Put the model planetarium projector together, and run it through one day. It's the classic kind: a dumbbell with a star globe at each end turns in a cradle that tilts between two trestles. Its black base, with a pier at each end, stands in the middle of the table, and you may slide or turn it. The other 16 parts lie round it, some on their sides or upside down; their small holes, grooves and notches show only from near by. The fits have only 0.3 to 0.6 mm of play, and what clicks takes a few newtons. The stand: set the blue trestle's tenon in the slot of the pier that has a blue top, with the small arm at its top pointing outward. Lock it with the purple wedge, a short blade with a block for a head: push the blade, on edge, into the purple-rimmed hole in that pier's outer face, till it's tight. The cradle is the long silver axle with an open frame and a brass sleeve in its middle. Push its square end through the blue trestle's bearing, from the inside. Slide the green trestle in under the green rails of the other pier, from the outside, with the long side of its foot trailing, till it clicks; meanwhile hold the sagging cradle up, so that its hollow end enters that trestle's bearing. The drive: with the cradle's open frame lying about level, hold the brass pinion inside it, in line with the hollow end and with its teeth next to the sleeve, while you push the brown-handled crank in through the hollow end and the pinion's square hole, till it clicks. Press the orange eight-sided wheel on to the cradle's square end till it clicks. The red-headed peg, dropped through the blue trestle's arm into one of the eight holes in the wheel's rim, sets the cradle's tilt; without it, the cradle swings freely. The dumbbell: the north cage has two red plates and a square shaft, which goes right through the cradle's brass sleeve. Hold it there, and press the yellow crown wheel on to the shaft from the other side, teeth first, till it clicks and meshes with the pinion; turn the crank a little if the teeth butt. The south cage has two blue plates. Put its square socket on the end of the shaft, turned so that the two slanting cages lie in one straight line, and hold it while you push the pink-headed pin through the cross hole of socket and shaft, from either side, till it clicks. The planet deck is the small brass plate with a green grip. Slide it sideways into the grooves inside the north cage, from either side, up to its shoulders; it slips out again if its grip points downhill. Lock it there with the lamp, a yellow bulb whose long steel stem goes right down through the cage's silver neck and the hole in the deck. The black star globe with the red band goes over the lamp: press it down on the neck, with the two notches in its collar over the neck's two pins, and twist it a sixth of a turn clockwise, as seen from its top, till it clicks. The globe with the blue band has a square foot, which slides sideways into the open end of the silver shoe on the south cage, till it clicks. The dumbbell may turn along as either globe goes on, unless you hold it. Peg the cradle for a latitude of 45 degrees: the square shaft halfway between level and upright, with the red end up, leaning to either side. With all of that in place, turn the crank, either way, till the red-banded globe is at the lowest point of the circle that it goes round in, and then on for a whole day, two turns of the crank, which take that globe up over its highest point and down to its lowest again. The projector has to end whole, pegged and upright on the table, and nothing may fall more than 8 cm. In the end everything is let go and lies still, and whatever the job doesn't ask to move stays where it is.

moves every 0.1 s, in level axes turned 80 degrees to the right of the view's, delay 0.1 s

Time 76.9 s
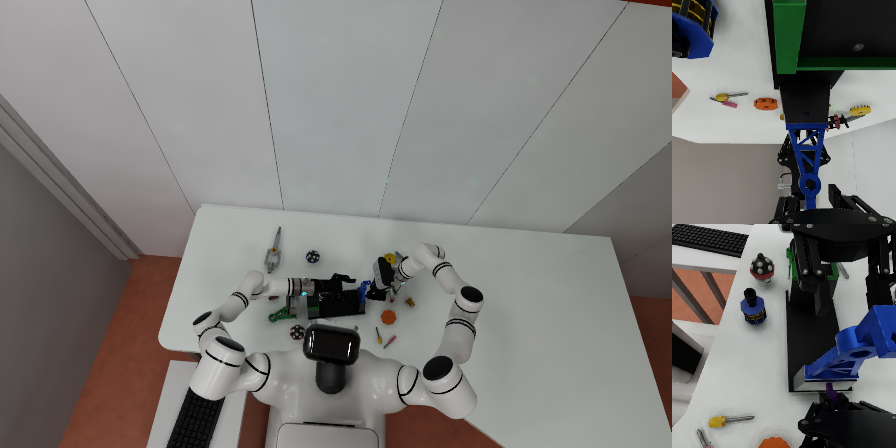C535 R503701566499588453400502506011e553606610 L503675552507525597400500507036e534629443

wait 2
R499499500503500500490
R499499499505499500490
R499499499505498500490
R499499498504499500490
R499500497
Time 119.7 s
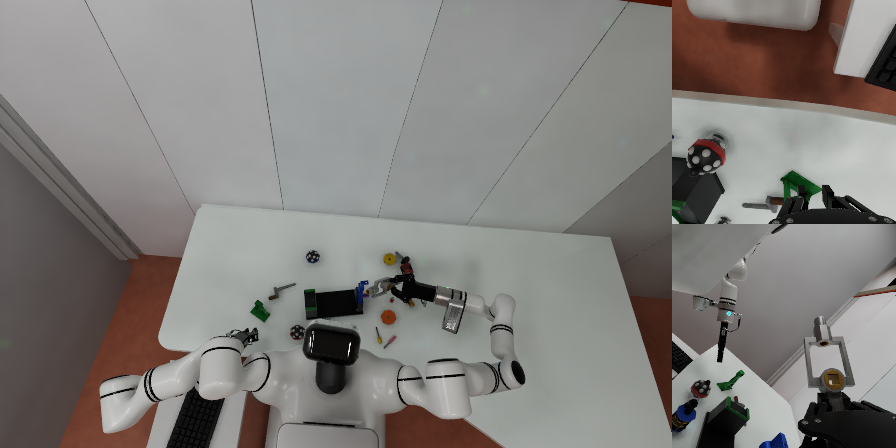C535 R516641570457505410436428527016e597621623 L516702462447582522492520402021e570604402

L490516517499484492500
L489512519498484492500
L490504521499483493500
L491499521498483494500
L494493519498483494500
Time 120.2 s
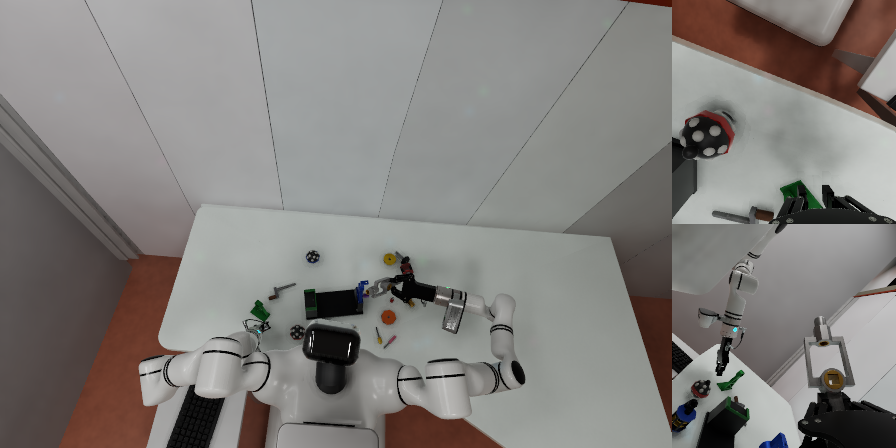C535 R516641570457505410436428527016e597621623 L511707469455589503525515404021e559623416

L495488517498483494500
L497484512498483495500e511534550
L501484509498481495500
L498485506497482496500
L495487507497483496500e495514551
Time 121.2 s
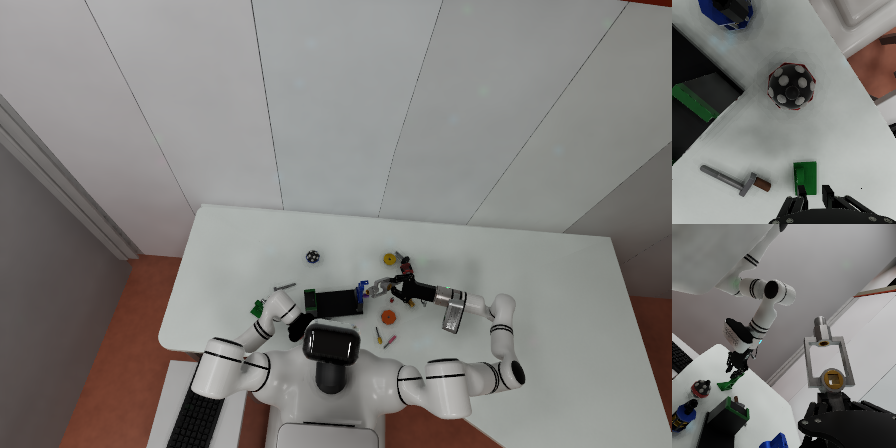C535 R516641570457505410436428527016e597621623 L505699475471592476568502426021e553640453

L495503503499495500500e501501515
L495503503499495500500
L497501502
L499500501
hold
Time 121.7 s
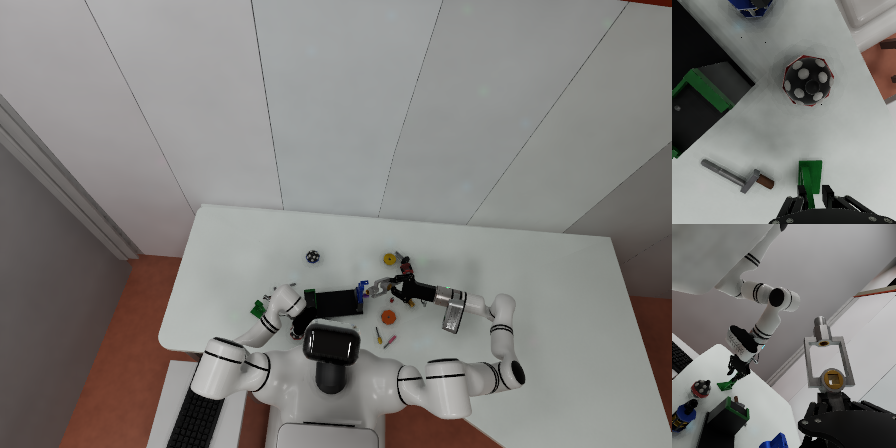C535 R516641570457505410436428527016e597621623 L503700476472592473571501430021e552640457

hold
L497510498
L495517496500500499500
L495517494
L496513495
L497511496
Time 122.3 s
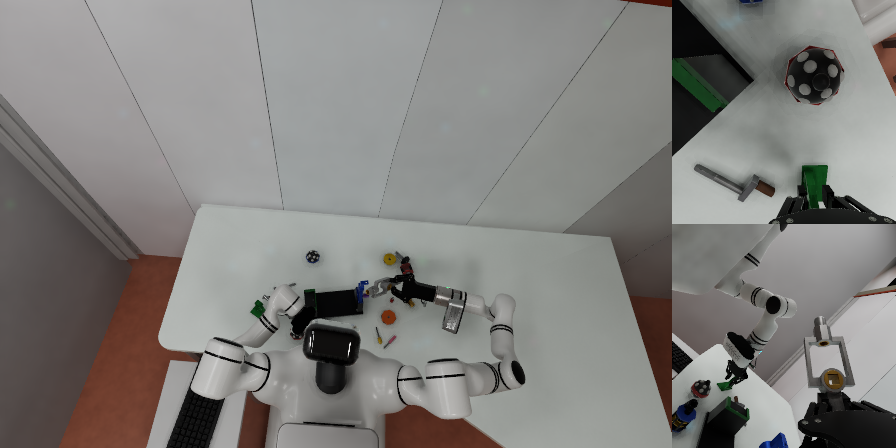C535 R516641570457505410436428527016e597621623 L501706474473592473571500430021e553640456

L498510496
L498508497
L499507497
L499506498
L499507497
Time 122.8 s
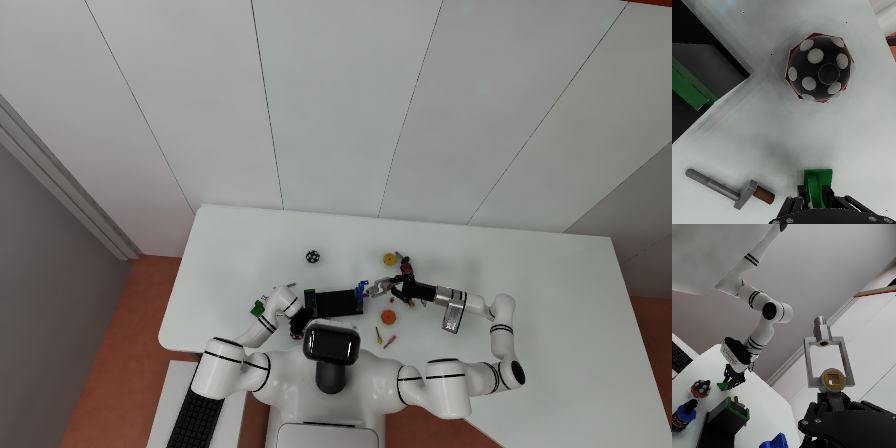C535 R516641570457505410436428527016e597621623 L500709473473592473571500430021e553640455

L499508497
L500505498
L500502499500500500478
L500501500501501500478
L501501499500500500490
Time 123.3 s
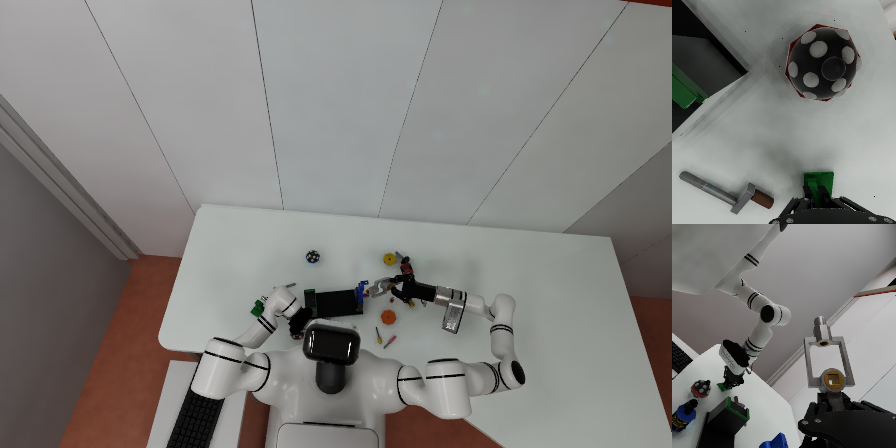C535 R516641570457505410436428527016e597621623 L499711473473592473571501430010e554640454

L501501499500500499491
L501501500500500499491
hold
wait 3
R486499495502502499490
R472497490503503498490
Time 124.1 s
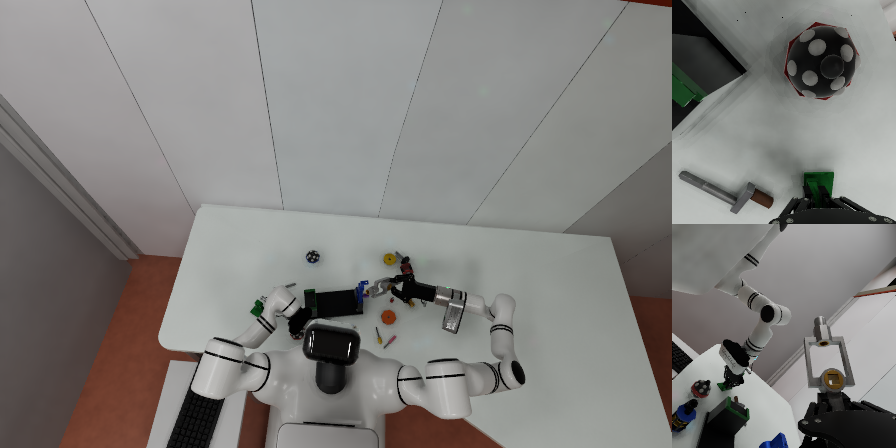C535 R514641569456506411436428527016e596621623 L499711472473592473571500430010e554640454

R466496488503504498490
R480498492
R481500490502502499490
R473503486504504497490
R467500482504505497490
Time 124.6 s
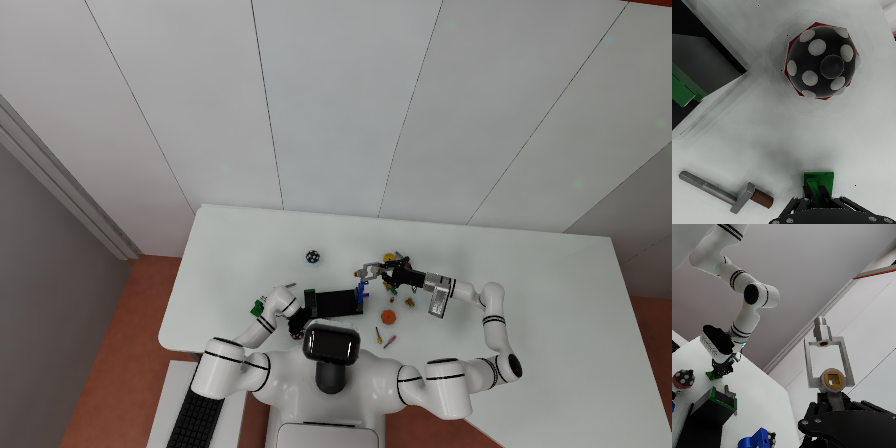C535 R500641564450513414434430528016e592621622 L499711472473592473571500430010e554640454

R481500489502503499490
R482503488503503498490
R475507483504504495490
R471505479504504496490
R482503487503503498490
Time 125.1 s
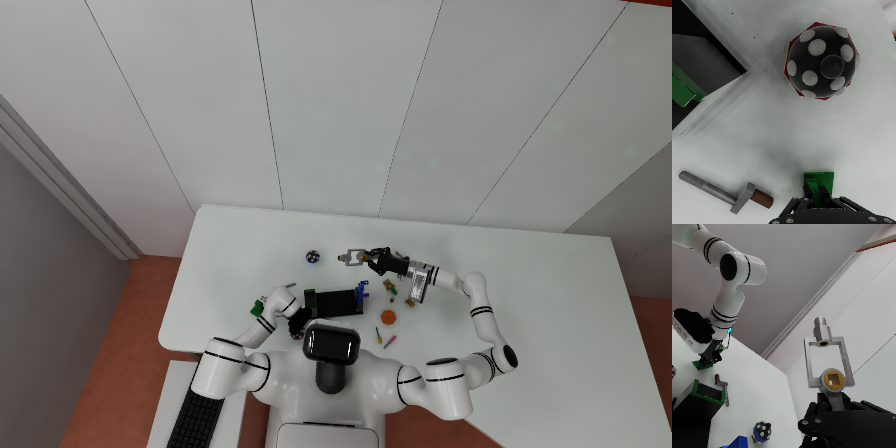C535 R487643556445522419431433529016e586620622 L499711472473592473571500430010e554640454

R485506485503503497490
R480512480504504493490
R476512475505504493490
R484504485504502497490
R489507484504501495490 L501491500
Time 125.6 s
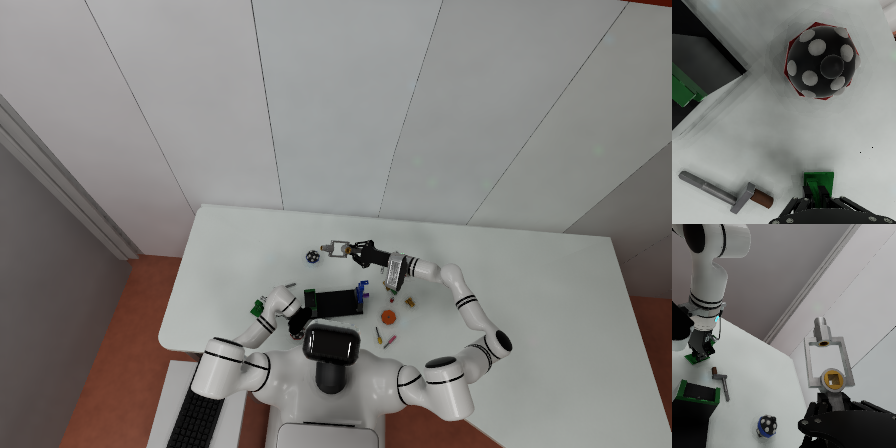C535 R479648547444532424426439529016e577617621 L499711472473592473571500430010e553640454

R488517479506503489490 L501483500
R490513479506501492490 L498483500
R492512481507500492490 L499484503501508500491
R496521479508500487490 L500483507501515499491e504500494
R501520478509498487490 L502487508501517499491e506501495
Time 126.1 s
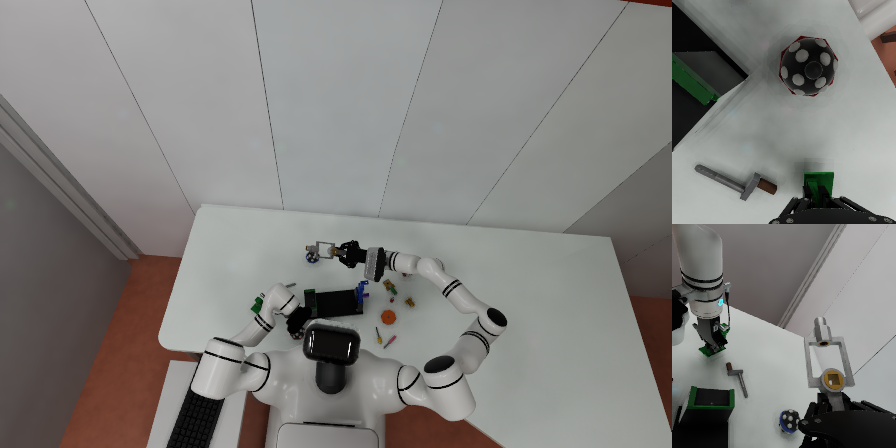C535 R477660536452552430414456526016e564609619 L500703474471593477562500422010e552640452

R504519481509498487490 L502491511501517499491
R511520483509497487490 L503492513501518499491
R515519484509496486490 L502490514501519500491
R520519486509495486490 L503490513500519500491e506501497
R522518487509495486490 L503490514500518501491e507502499
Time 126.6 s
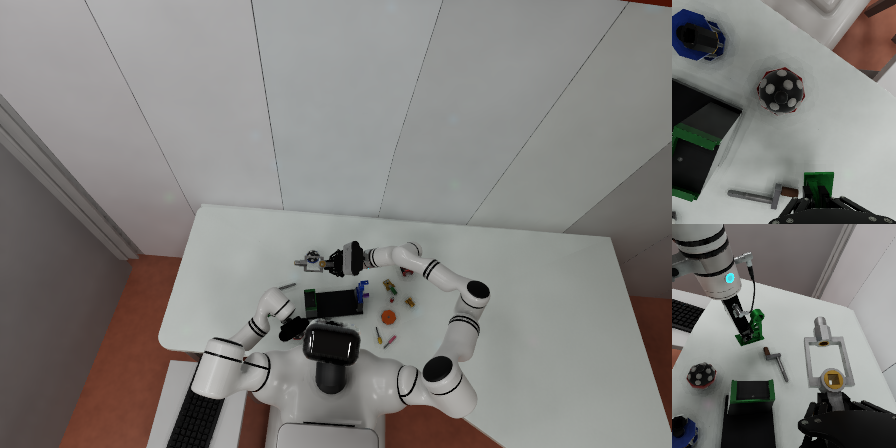C535 R484671529473574438404478516016e550600610 L501698481467594489531500405010e554640449

R526518490509495486490 L503491514501516501491
R525515492507496489490 L502492512500515501491
R519511495505497492490 L501494507500511501491
R516508498504498494490 L501496507501510501491
R514507499504498496490 L501496507501509502491
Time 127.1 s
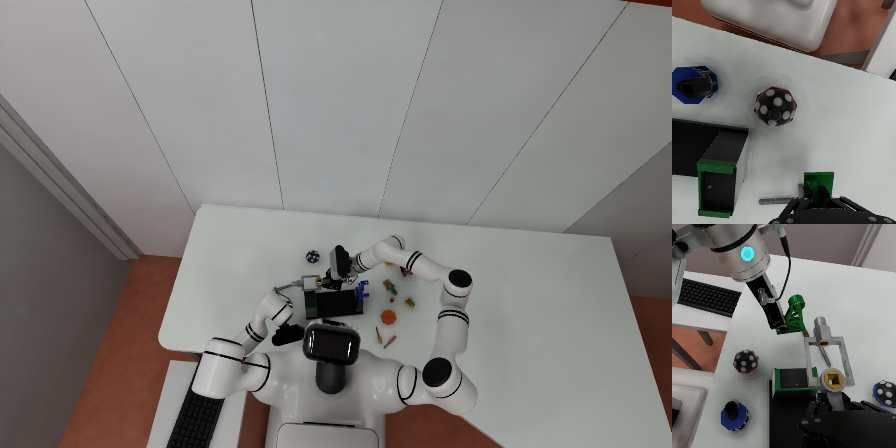C535 R495679526491584447401496509016e544596603 L502695487464593498506500400010e556640448

R513506500503498497490 L500496506500508502491
R510505500502498497490 L500497504500507501491
R507504500502499498490 L500498503500505501491
R503502502 L500499505
R501500504 L500499507
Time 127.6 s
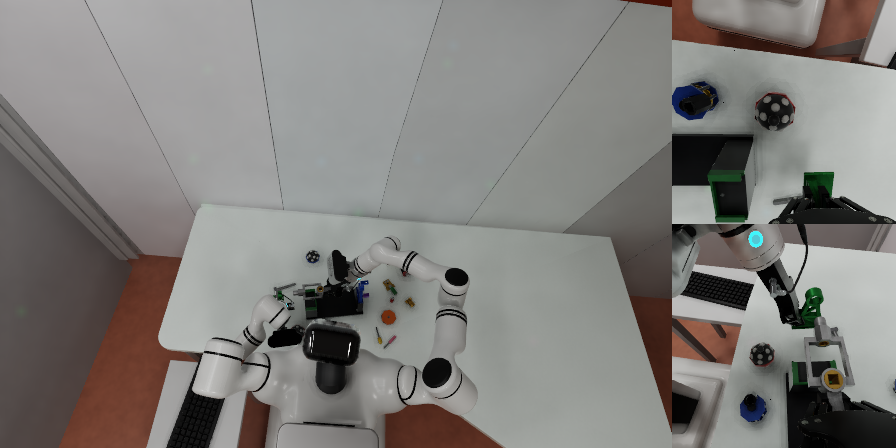C535 R501681527497586450400500507016e543596602 L503694489462593502496500400010e558640448

R500500507 L500499508500502500491
R500500507 L500499507
R499500507 L500499507e503502507
R499500505 L500499505e504502506
R499500502 L500499502
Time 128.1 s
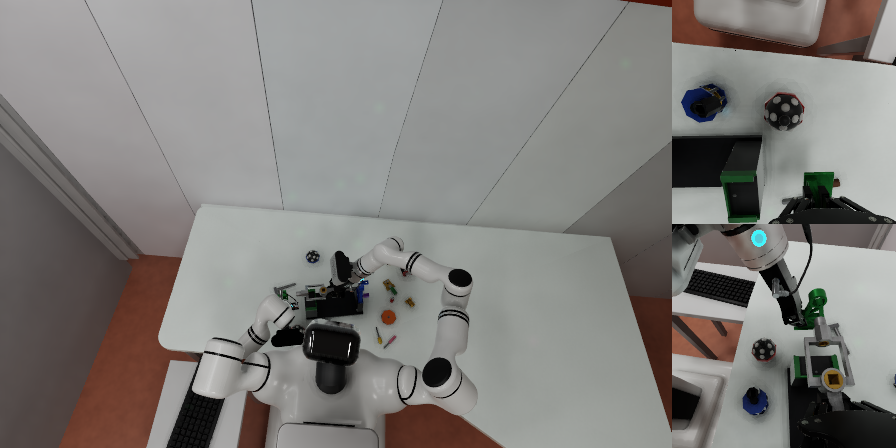C535 R501681530497587450400500507016e544596603 L503693493462593503493500400010e557641450

hold
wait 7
L493494488499501501491
L486488476497501501491
L485488474496499501491
L486488477497499501491
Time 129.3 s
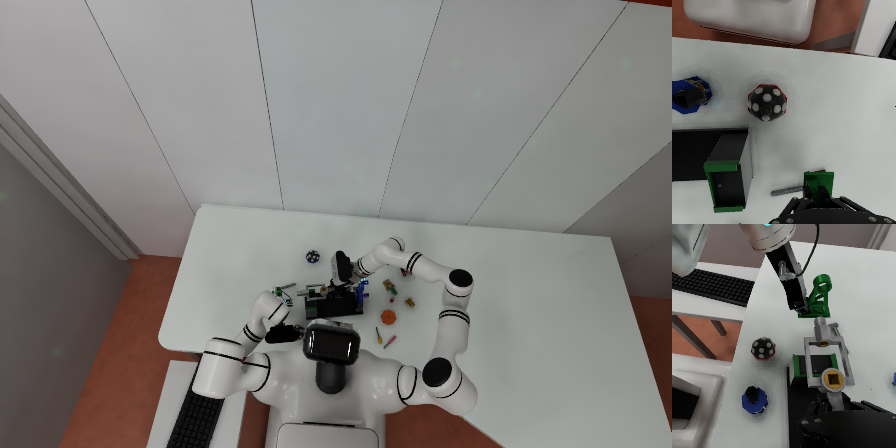C535 R501681530496587450400500507016e544596603 L499690485461592499494496400010e557640449

L485487474496500502491
L487489476497500501491
L486488476497500501491
L485487475497499501491
L486488477496500501491
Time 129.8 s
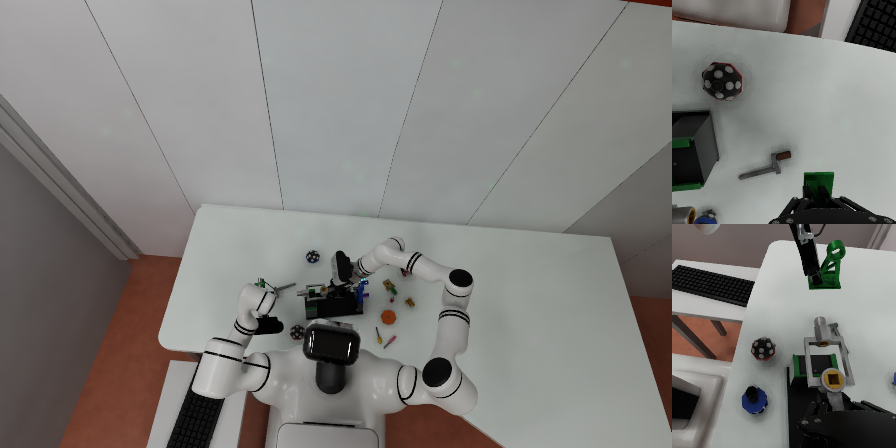C535 R501681530496587450400500507016e544596603 L491684471460591493493489401010e555640450

L486487477497499502491
L484486474496500502491
L486488476496500501491
L485488476497500501491
L484487473496499501491
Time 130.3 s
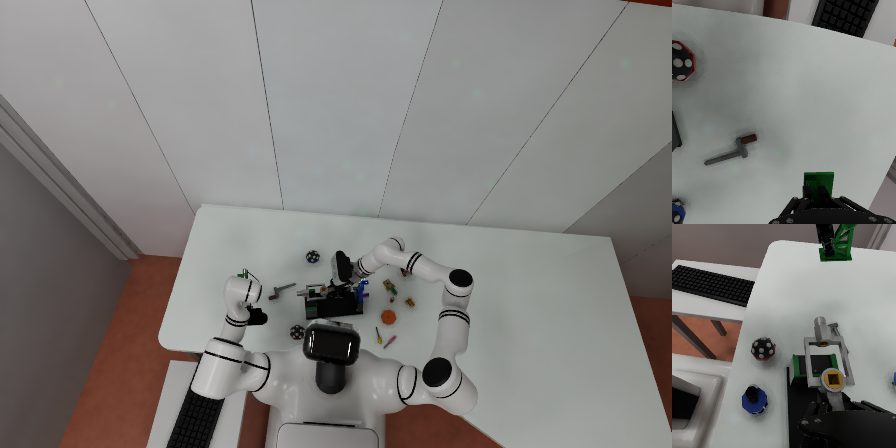C535 R501681530496587450400500507016e544596603 L484677459458590487493482402010e551639450

L486488476497499501491
L485487476496500501491e490497502
L485487475496500501491
L486488477497500502491
L492493486
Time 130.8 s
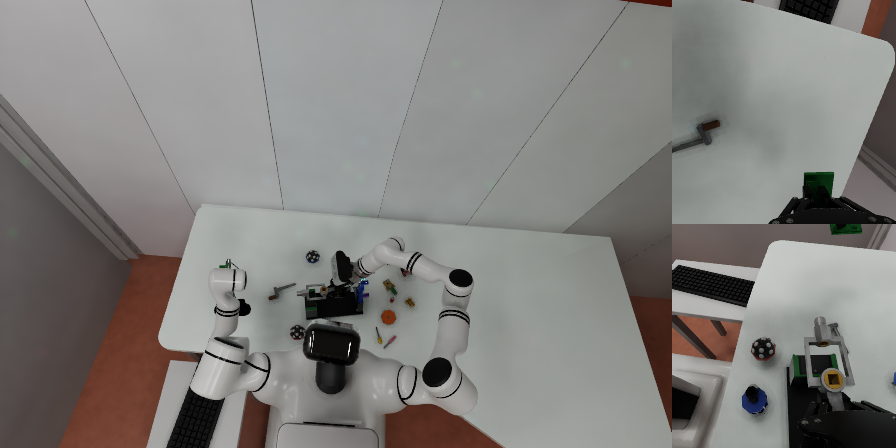C535 R501681530496587450400500507016e544596603 L477671445456588481494476403010e545637450

L493494490499500501491e495499508
L492493489498500501491e494499510
L492494491
L493496493
L494496492499500501491
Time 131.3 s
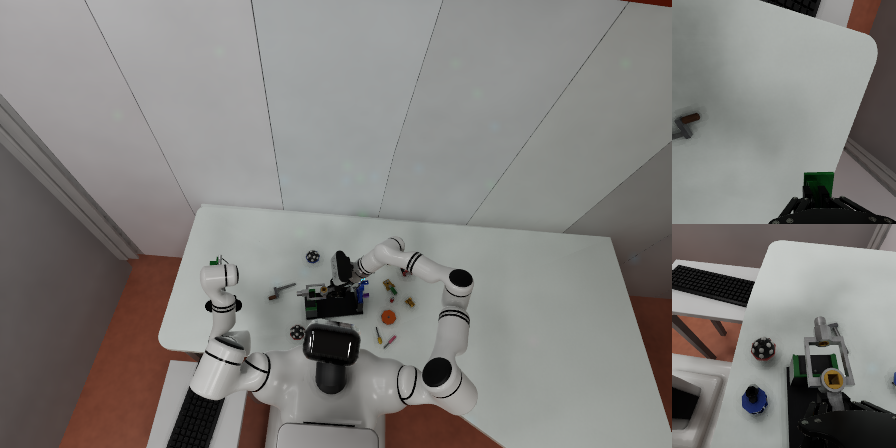C535 R501681530496587450400500507016e544596603 L474669440456587479494474404010e543636452

L495496493e496500510
L495496494498500500491e496500514
L495497497
L495497496
L497497496
